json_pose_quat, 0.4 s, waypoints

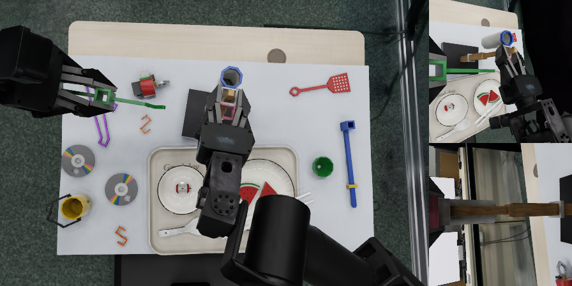R 409 -53 294, 88 -13 -46, 16 99 3, 30. L 391 139 370, -10 -70 -71, -99 15 -1, 22. Camera 298 16 867, 6 -8 -100, 1 -100 8
{"right": {"position": [0.409, -0.053, 0.294], "rotation": [0.516, 0.075, 0.853, -0.030], "gripper": 0.030}, "left": {"position": [0.391, 0.139, 0.370], "rotation": [0.285, 0.603, -0.701, 0.251], "gripper": 0.022}}

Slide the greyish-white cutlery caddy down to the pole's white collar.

{"right": {"position": [0.407, -0.054, 0.239], "rotation": [0.514, 0.072, 0.854, -0.032], "gripper": 0.000}, "left": {"gripper": 0.000}}
